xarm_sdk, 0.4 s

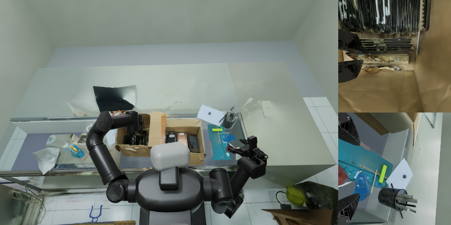R 375 -438 146, 74 33 -58, 38 -93 -5, 92. L 535 218 71, 20 -2 -98, 98 -2 20, 14. Camera -193 -20 1376, 56 2 -83, -1 -100 -3
right.set_servo_cartesian([374.9, -437.8, 146.3, -175.2, -54.2, 18.2])
right.set_gripper_position(850)
left.set_servo_cartesian([534.9, 218.2, 71.1, 168.4, 0.8, 88.7])
left.set_gripper_position(126)

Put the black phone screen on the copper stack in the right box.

left.set_servo_cartesian([541.8, 216.4, 75.2, 155.9, 0.7, 88.6])
left.set_gripper_position(113)
